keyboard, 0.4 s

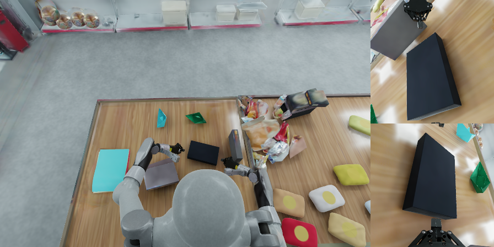R 257 1259 426, -65 50 57, 13 -66 74, 0. L -21 1257 500, 76 63 17, -33 60 -73, 0. Camera 1332, 0 87 50, 100 0 0

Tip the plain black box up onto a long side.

R> a4 f28 w2 L> d5 f27 s1
